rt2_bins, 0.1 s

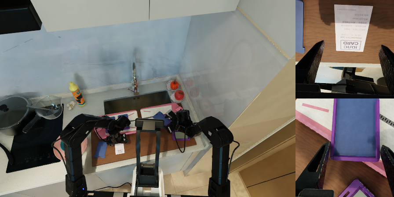R 407 -114 74, 52 50 -69, 70 -72 0, 66. L 258 181 65, -1 0 -100, 22 -98 0, 71. Camera -104 2 1071, 57 1 -82, 4 -100 1

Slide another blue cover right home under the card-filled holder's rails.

0 135 125 127 128 127 116 111 128 128 128 128 128 128 63
